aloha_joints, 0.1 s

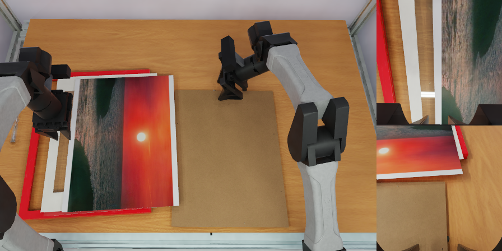R joints 11 146 129 -63 -48 -73, 489 -109 36, -2 76 -65, 100 0 -4, 58. L joints 3 104 83 -64 1 1, 310 319 96, 8 -1 -100, 4 -100 2, 30. Camera 18 5 843, 40 -1 -92, 0 -100 2
[0.047, 1.813, 1.451, -1.125, 0.015, 0.010, 0.40, 0.196, 2.548, 2.256, -1.095, -0.845, -1.277, 0.79]

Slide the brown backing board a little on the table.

[-0.042, 1.757, 1.408, -1.130, -0.003, -0.107, 0.32, 0.195, 2.565, 2.278, -1.114, -0.847, -1.286, 0.81]
